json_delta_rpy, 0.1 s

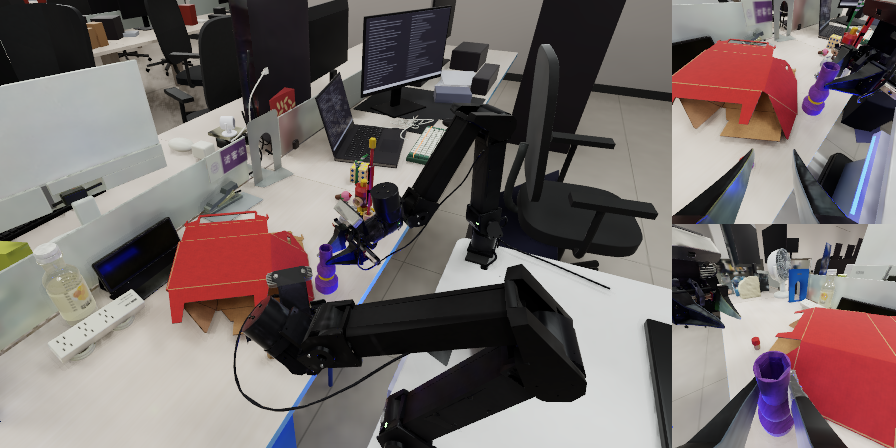R 288 49 125, 50 84 -21, 86 -51 0, 29. L 265 215 129, 54 -67 -50, -76 -65 5, 41. Camera -26 613 688, 37 -72 -59, -89 -46 0

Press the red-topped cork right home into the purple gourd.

{"right": {"grip": 0.00}, "left": {"position": {"x": 2.4, "y": 12.1, "z": -16.3}, "rotation": {"roll": 2.2, "pitch": 1.2, "yaw": 5.0}, "grip": 0.48}}
